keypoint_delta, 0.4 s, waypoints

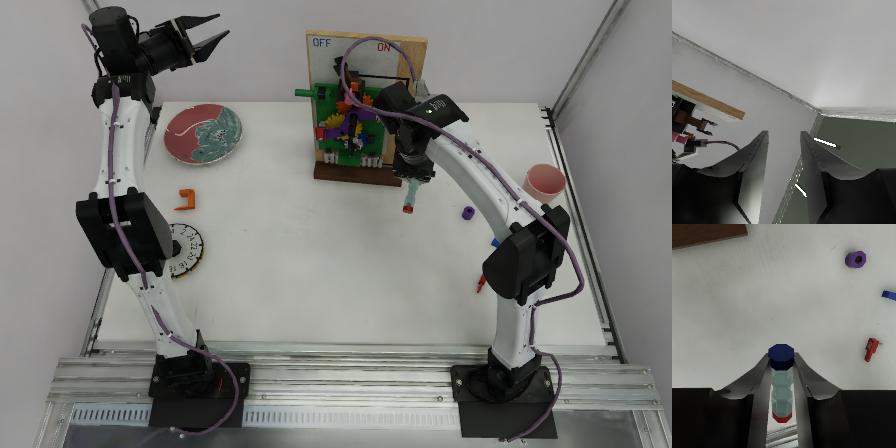R 155 746 537, 23 87 44, 95 -10 -29, 20. L -227 538 728, 63 13 77, -31 -86 40, 28. Camera 962, -1 87 50, 100 1 0

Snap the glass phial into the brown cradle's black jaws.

R455441461503460549462451581 L505497486537500470534504455
